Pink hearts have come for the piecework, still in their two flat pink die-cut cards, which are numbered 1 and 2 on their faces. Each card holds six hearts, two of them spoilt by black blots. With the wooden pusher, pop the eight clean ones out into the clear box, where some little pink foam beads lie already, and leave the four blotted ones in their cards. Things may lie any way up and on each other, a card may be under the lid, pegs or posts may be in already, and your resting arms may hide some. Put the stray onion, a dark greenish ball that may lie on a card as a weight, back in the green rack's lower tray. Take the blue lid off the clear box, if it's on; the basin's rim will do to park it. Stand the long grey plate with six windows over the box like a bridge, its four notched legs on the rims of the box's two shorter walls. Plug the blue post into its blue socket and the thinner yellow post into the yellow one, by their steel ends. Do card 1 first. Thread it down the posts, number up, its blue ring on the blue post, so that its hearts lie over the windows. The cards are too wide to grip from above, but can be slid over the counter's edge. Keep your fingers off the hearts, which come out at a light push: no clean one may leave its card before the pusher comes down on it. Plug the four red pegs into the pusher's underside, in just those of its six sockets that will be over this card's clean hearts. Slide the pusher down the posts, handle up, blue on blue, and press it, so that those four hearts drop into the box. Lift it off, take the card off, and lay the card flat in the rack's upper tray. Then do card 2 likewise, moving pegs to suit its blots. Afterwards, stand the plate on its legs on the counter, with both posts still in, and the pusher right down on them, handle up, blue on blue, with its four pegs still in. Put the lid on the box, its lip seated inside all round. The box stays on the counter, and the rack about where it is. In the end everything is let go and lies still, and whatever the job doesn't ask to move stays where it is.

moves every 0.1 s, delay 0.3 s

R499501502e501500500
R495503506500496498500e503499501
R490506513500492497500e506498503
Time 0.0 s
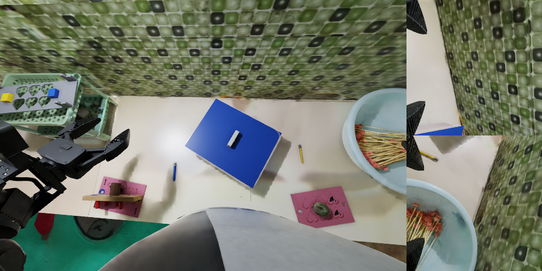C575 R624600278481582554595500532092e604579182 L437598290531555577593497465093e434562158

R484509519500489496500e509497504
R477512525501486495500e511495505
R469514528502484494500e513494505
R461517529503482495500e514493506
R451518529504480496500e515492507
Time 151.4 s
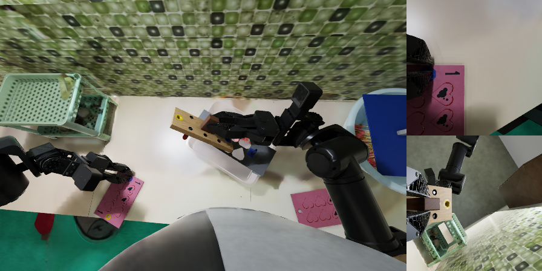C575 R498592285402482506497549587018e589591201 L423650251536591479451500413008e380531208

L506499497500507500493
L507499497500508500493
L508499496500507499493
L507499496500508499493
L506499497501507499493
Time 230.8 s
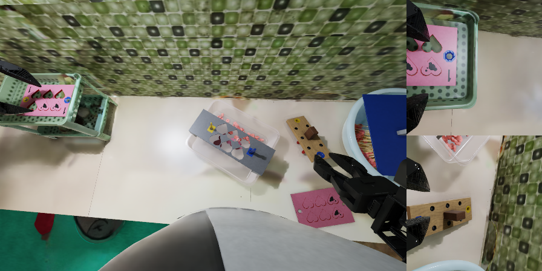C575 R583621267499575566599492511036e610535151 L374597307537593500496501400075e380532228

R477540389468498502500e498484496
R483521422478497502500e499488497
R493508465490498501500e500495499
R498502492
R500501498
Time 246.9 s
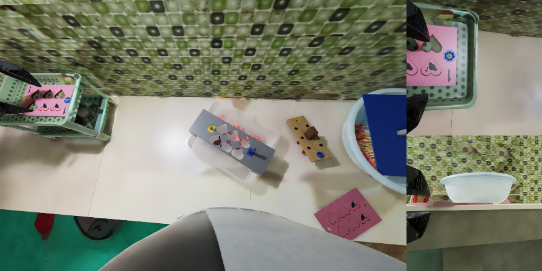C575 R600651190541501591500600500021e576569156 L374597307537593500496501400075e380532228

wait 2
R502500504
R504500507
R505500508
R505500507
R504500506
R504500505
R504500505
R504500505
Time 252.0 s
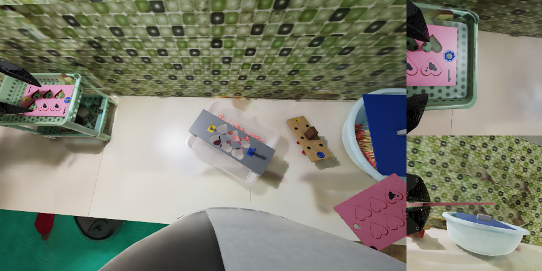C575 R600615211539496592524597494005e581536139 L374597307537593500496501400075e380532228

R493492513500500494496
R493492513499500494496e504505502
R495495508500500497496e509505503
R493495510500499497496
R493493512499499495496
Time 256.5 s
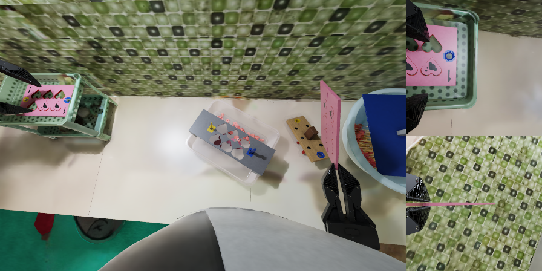C575 R573596260488482598587451502005e568555145 L374597307537593500496501400075e380532228

R494498504504499480496e506497498
R492500502503498480496
R492499501503498482496
R498498501502500489496e508492496
R497498501502500490496e511490495
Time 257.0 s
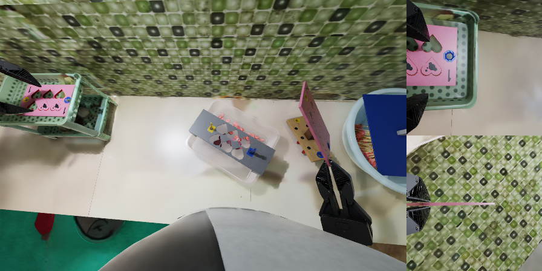C575 R569597262479483596564423501005e570555145 L374597307537593500496501400075e380532228

R491500500502498488496
R492499500502499489496
R496499500502500490496e508490496
R496499500502500490496e515488495
R491499499501498491496
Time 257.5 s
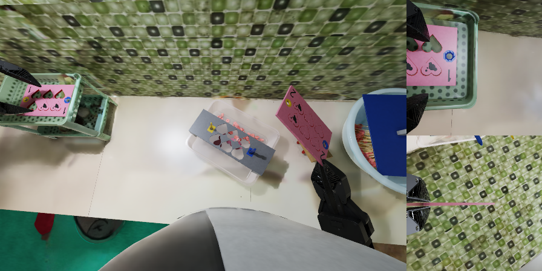C575 R567598262475486596545411499005e572552144 L374597307537593500496501400075e380532228

R492499500501498492496
R495498501502499492496e512491498
R497498501502500493496e518489497
R492499499501498494496
R493499499501499494496
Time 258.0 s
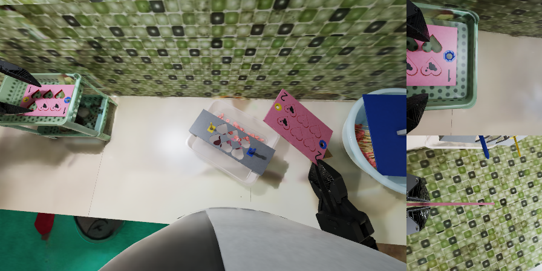C575 R567599263473488596528404496005e575549143 L374597307537593500496501400075e380532228

R495498500501500493496e513491499
R497498500501500495496e520490500
R492498499501498496496
R493499500501499495496
R495498500502499494496e513494501
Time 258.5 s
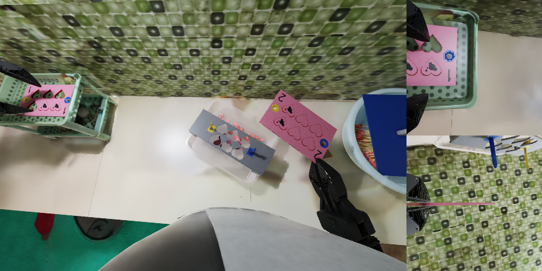C575 R565600262471491595516401496005e581545142 L374597307537593500496501400075e380532228

R496499500502499493496e519492501
R492499499501498494496
R493498499501499496496
R497498500
R498498500e508497501
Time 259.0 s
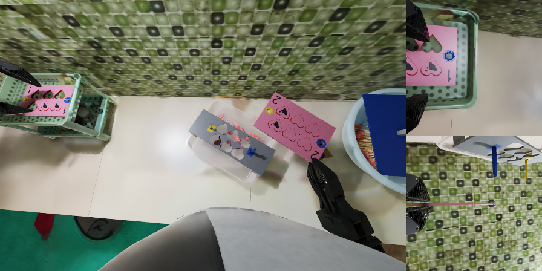C575 R563601262468493594504400494005e587542142 L374597307537593500496501400075e380532228

R498498500e508497501
R496498500
R498497500
R498497500
R498497500
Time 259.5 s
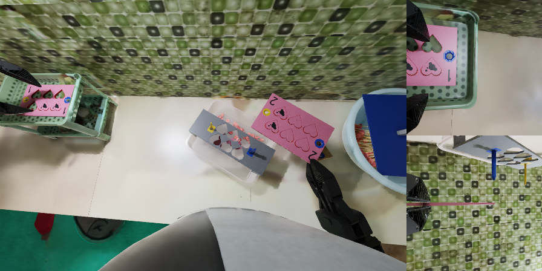C575 R563601262468493594502400494005e588542142 L374597307537593500496501400075e380532228

R498497500
R498497500
R498497500
R499498500
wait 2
R495503500e498501500
R482510500498501500496e496505500
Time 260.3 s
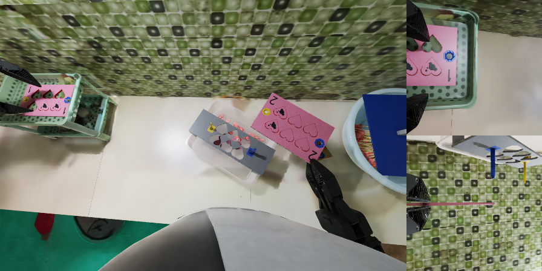C575 R563600262468493594503400493005e588542143 L374597307537593500496501400075e380532228

R466518500496501499496e493509501
R451520499496500500496e490512502
R443516499496500500496e489514503
R439508498497500500496e489513503
R442500497e490512503
R453496497e492510502
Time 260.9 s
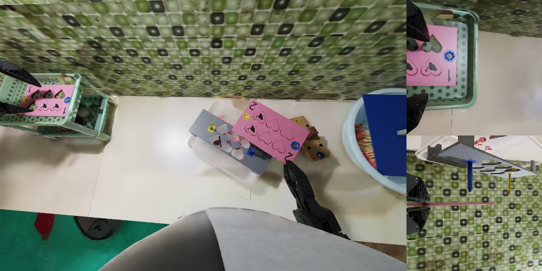C575 R545608262469499595499400498005e585546143 L374597307537593500496501400075e380532228

R470496498e495506501
R487498499e498502500
R497501500
hold
hold
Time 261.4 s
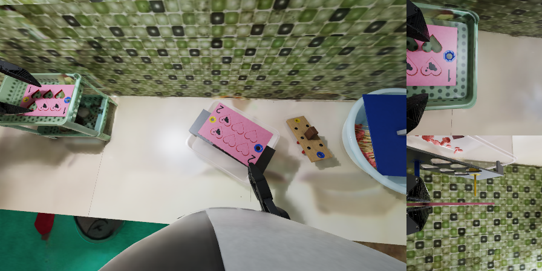C575 R526606261468499595501400499005e582550144 L374597307537593500496501400075e380532228

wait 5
R500501500499499500496
R500503500
R501502501
R502502501e512506505
R501503500e514506506
R498503499
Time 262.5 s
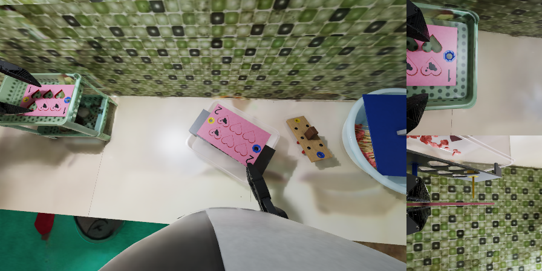C575 R526608261468500595500400500005e582550144 L374597307537593500496501400075e380532228

R499503499
R500503500500499500496
R500502500
R501502500
R501503500e508504504
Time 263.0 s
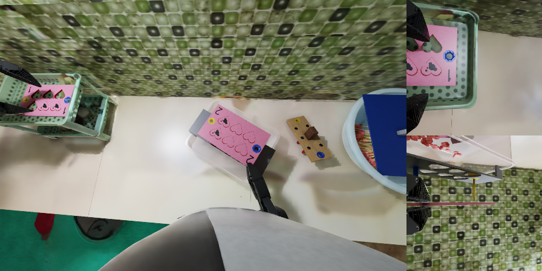C575 R526609261467500595500400500005e586552146 L374597307537593500496501400075e380532228

R501503500501499500496e509505505
R499503500
R500503500
R501502500
R501502500500499500496
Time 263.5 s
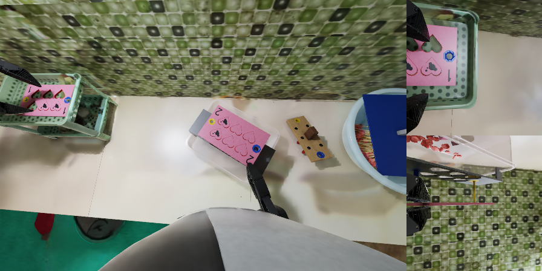C575 R527611261467500594500400500005e588554147 L374597307537593500496501400075e380532228

R501502500
R501503500
R501503500
R501503500500499500496
R501503500
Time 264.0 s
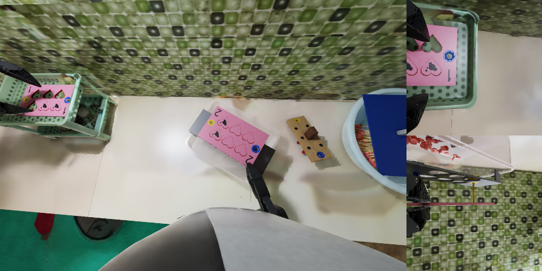C575 R527612261466500594500400500005e588555148 L374597307537593500496501400075e380532228

R501503500
R501502500
R501501501
R501502501e504503503
R501503500e504503503
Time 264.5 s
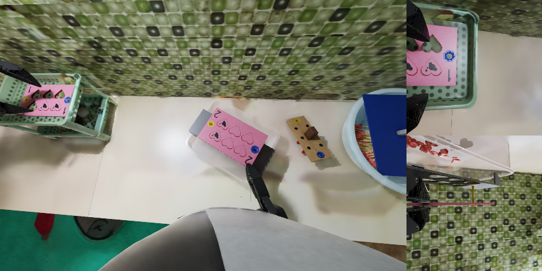C575 R527614261465500594500400500005e588556149 L374597307537593500496501400075e380532228

R500503499
R500502500
R500502500
R500502500
R500503500
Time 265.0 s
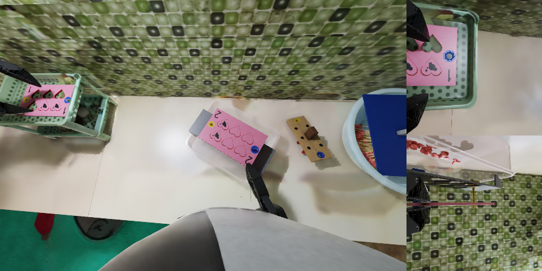C575 R527615261465500594500400500005e589557150 L374597307537593500496501400075e380532228

R500502500
R500502500
R500502500
R500503500
R500503500
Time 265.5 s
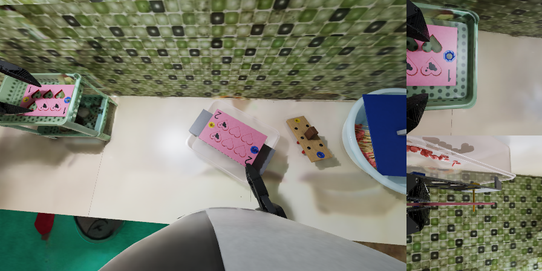C575 R527617261465500594500400500005e589558150 L374597307537593500496501400075e380532228

R500502500
R500502500
R500502500
R500502500
R500502500
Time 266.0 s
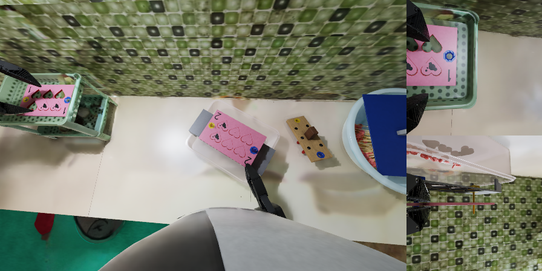C575 R527618261465500594500400500005e588558150 L374597307537593500496501400075e380532228

R500503500
R500503500
R500502500
R500502500
R500502500e504504504
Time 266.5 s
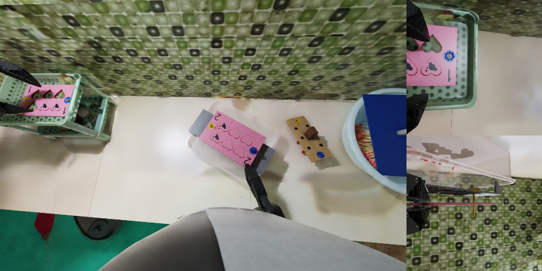C575 R527620261465500594500400500005e588559151 L374597307537593500496501400075e380532228

R500503500e504504504
R499502500
R500502500
R500502500
R500503500
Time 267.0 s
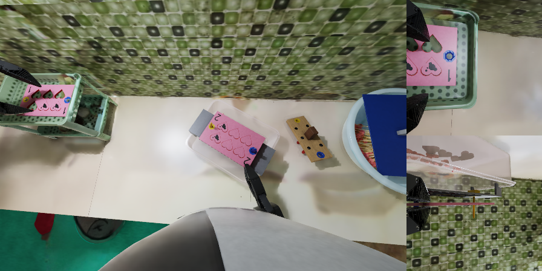C575 R527621261465500594500400500005e589561152 L374597307537593500496501400075e380532228

R500502500
hold
hold
hold
hold
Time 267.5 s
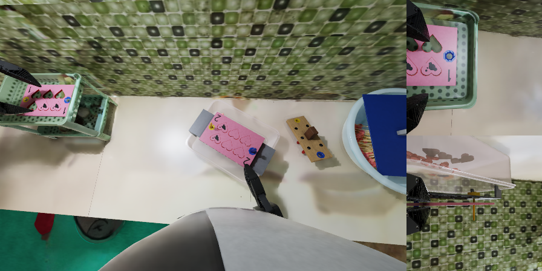C575 R527622261465500594500400500005e589561152 L374597307537593500496501400075e380532228

R500500500501499501514
R500500500501499501506
hold
hold
hold
hold
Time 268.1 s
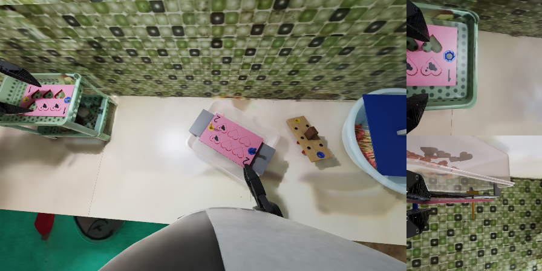C575 R527622261464499593501400499011e589562153 L374597307537593500496501400075e380532228

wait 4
R503501493499501499500e500495496
R508501479e502486491
R508500474e503484491
R504501485e502491495
R501501496
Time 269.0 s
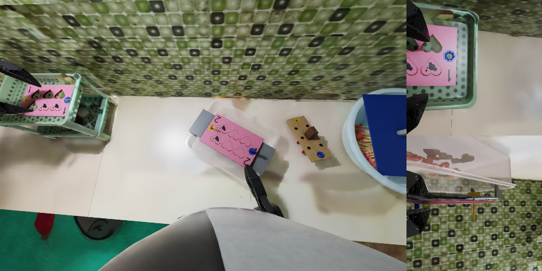C575 R528622258465499594501400499010e589560152 L374597307537593500496501400075e380532228

hold
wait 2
R506499500500500501500e506498501
R520496502500498504500e522495505
R534488506500496509500e539490512
R542479512502495512500e550487518
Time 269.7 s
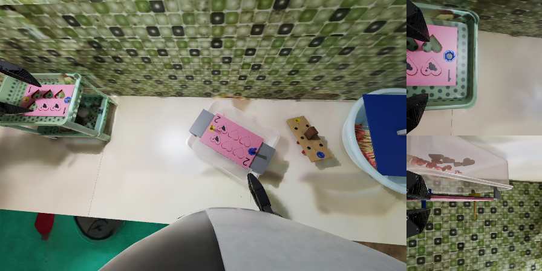C575 R530622254465500594501400500010e593556152 L374597307537593500496501400075e380532228

R540471517503494513500e550486522
R532470518503494511500e542486522
R519476513502496507500e527489515
R506489505501498503500e511495506
R499496500
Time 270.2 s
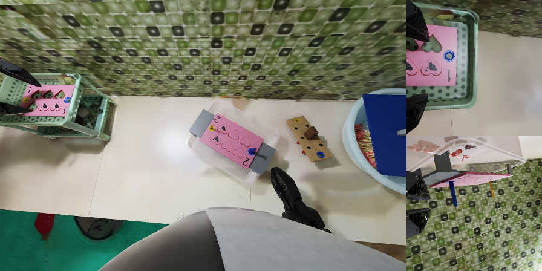C575 R549612260458490590522402499010e610552158 L374597307537593500496501400075e380532228

hold
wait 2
R500500501499501501500e500500500
R505501504498502502500e501499500
R511503509496504503500e502498500
R517504513493506504500e503496501
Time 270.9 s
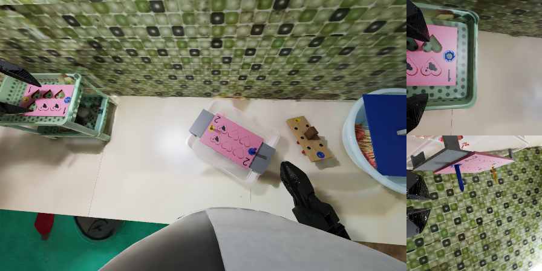C575 R551609262458489590525403499010e615550161 L374597307537593500496501400075e380532228

R521504515491507505500e505494501
R525505516490508507500e505493501
R526506517489509509500e505494502
R526507517488509510500e506494502
R524507516488509512500e507493503
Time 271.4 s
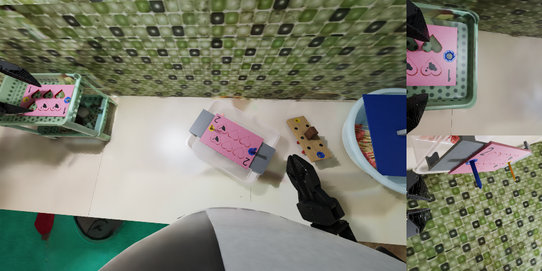C575 R560612268469498595534406509010e617548162 L374597307537593500496501400075e380532228

R522506514487508513500e507492503
R518506513487507515500e507491503
R515504511487507515500e507492503
R511504509488506516500e507492503
R506502508489505517500e507493504
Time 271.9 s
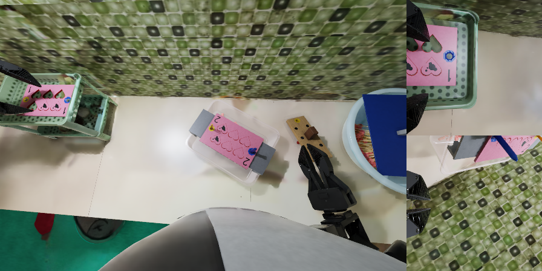C575 R573617276484517597557421523010e620545163 L374597307537593500496501400075e380532228

R502502507489504516500e506493504
R498499506490503516500e506493503
R496497505491503515500e505493503
R494496504493502513500e505494503
R493495503494501512500e504495503
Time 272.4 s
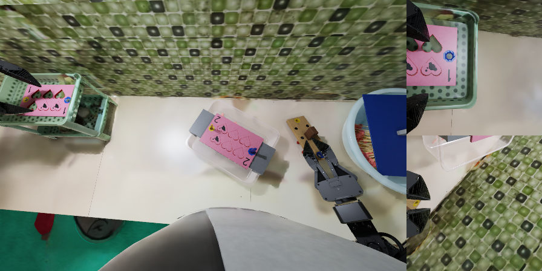C575 R576619280485534593580449531010e623541165 L374597307537593500496501400075e380532228

R493496502495501510500e503496502
R494496502497500507500e503497502
R496497501498500504500e502498501
R499498500e501499500
hold
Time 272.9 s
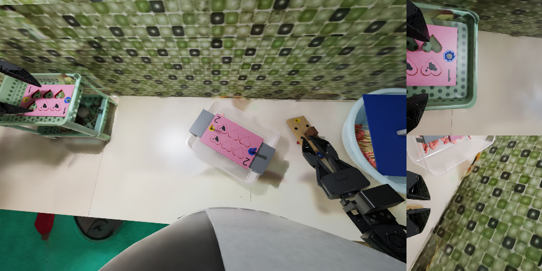C575 R573618281480540589589470533010e625539166 L374597307537593500496501400075e380532228

hold
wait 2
R503502501499500501500e501500501
R512510502495502501500e502499502
R525519503490505502500e503498503
R531523502487507503500e503497503
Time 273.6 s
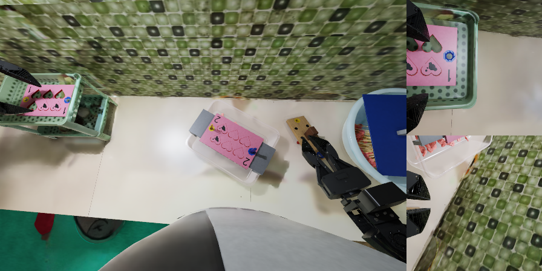C575 R572617281480541589590472533010e625538166 L374597307537593500496501400075e380532228

R533522501486508505500e504497504
R529520499485508507500e504496504
R525516497486507507500e504496504
R517510497488505508500e504496503
R510506497491503507500e503496503
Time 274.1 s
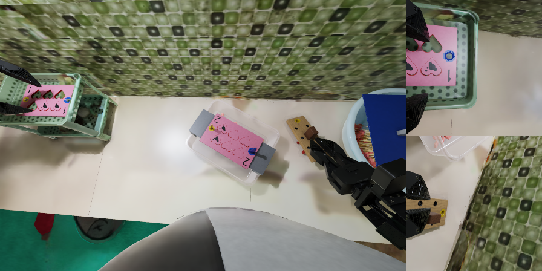C575 R585628281485558580595486528010e627537167 L374597307537593500496501400075e380532228

R506502499495502504500e502498502
R504501499e501499501
hold
hold
hold
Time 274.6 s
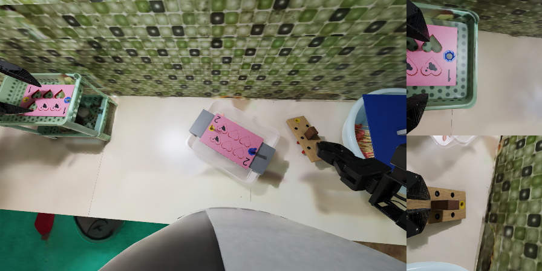C575 R591632280483569570598501522010e628536169 L374597307537593500496501400075e380532228

hold
R499501505500500500530
R498502510500500499530
R498502512500500499522
R497502511500500500508
R498501510
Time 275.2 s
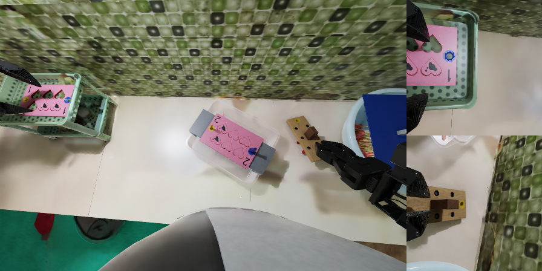C575 R591633281484570570598501522032e629537170 L374597307537593500496501400075e380532228

R498501509
R499501508
R499503506
R500504505
R500504504
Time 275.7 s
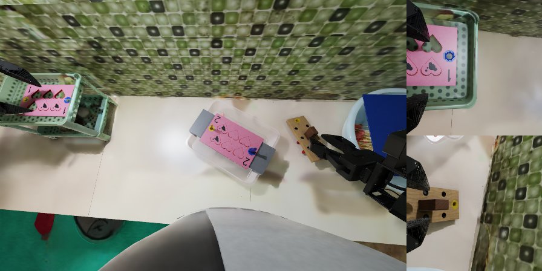C575 R590633286483570570598501522040e631540175 L374597307537593500496501400075e380532228

R500504505
R499504504
R499503503
R500503503
R500503503
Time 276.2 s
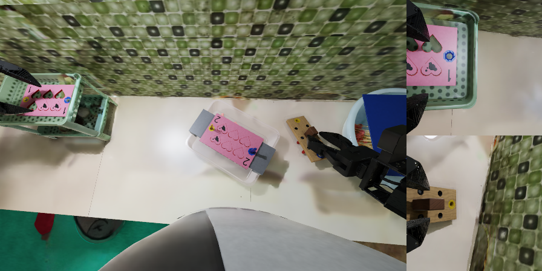C575 R589635288484570570598501522040e632542177 L374597307537593500496501400075e380532228

R500502503
R500502502
R500502502
R500503502
R500503503
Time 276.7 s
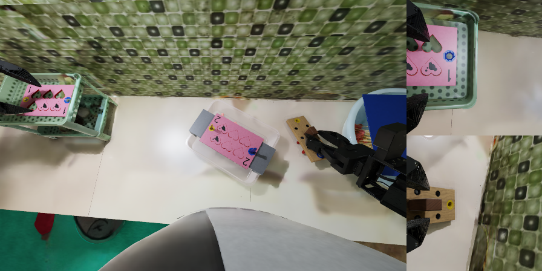C575 R589636290483570570597501522040e632543179 L374597307537593500496501400075e380532228

R500503503
R500502502
R500502502
R500503502
R500503502
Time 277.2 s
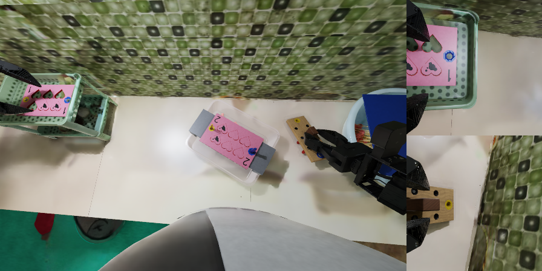C575 R588637291483570570597501522040e632544180 L374597307537593500496501400075e380532228

R501502501500500499460
R501501501500500499460
R501500500500500500471
R500500500500500500483
R501500500500500500483
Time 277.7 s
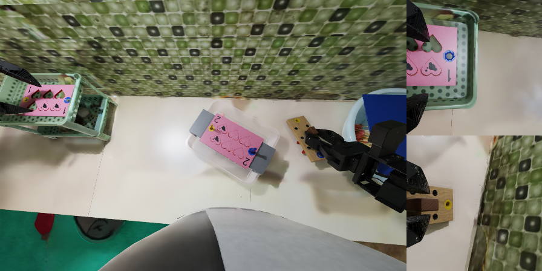C575 R588637292484570570597500522018e632545181 L374597307537593500496501400075e380532228

R500500500500500500483
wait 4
L515500501500502496500e500501501
L555499500499507487500e502509500
L598495495497514477500e504519499
L621488485496519472500e506525501
L612482479496519474500e506524502
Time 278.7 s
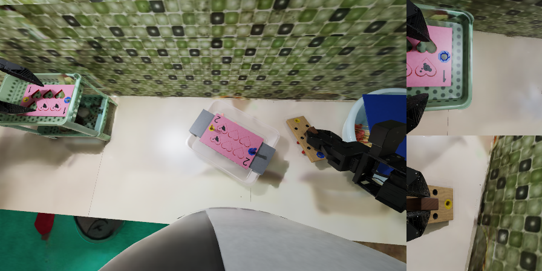C575 R588637292484570570597500522018e632545181 L383596307544590498493502400075e380534228

L576483480497514483500e505516502
L532492490498507494500e502507502
L507498498
hold
hold
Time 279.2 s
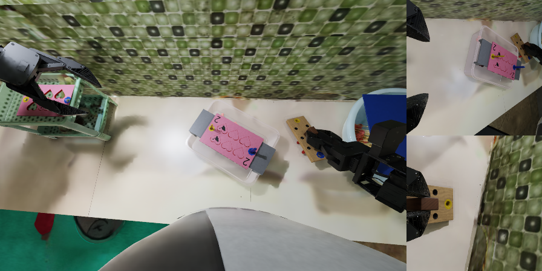C575 R588637292484570570597500522018e632545181 L427590300570568479469503405075e382542228

hold
hold
L507507499499499498500e502507498
L528524496497498495500e507521498
L557542493495498491500e515538499
L582549489494500488500e523548502
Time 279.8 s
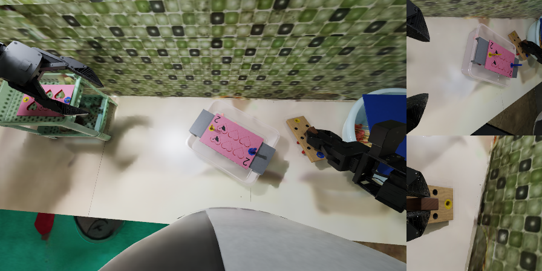C575 R588637292484570570597500522018e632545181 L428590300571568479469502405075e384546229

L594542487495502487500e528548505
L588528486496504489500e527540507
L561514489498504493500e519526506
L527504496500502497500e509510503
L507500500
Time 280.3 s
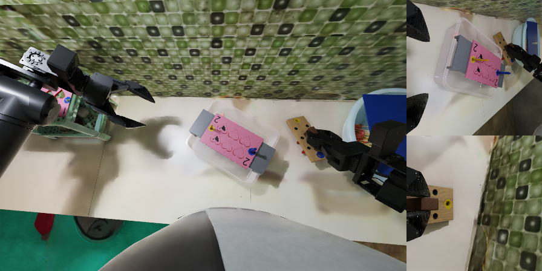C575 R588637292484570570597500522018e632545181 L465611296581552474470499405075e392561229

hold
hold
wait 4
R500485500
R500470500
R501475503
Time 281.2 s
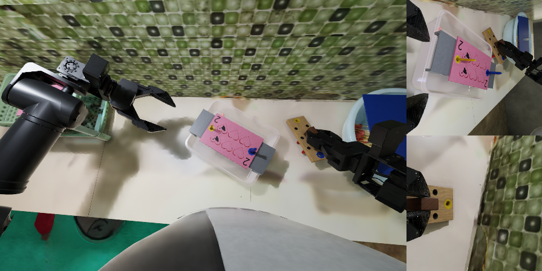C575 R588637292484570570597500522018e633544181 L472612295582550473468500405075e396567230

R502490503
hold
hold
hold
R488488507504499501490e499503499
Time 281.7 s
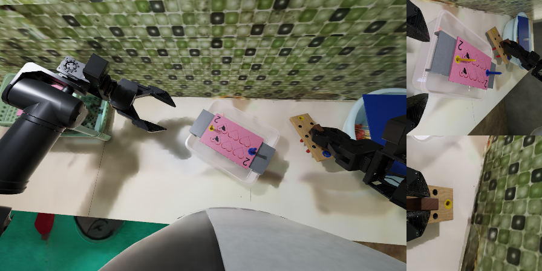C575 R588630291484570569597501523018e633542180 L472612295582550473468500405075e396567230

R457460521511495505490e496511501
R424424532518490510490e494519503
R410400531523487511490e493523506
R419399521523488510490e494522507
R447429509516492508490e496515506
R478468503507497504490e498507503
